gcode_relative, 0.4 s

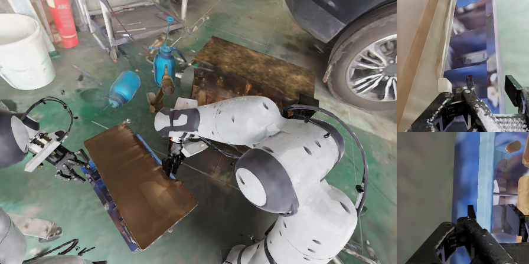R 356 -19 116, -53 17 -83, -57 65 51, 44. L 356 322 121, -42 -72 -55, -61 68 -41, 44. Camera 3 0 920, 58 -16 -80, -9 -99 14

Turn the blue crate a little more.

T1 G91 G1 X4.0 Y2.3 Z-10.5 A-0.4 B-0.7 C-2.9 S43.7
T2 G91 G1 X-0.4 Y1.6 Z-7.4 A1.2 B0.6 C-2.7 S44.4
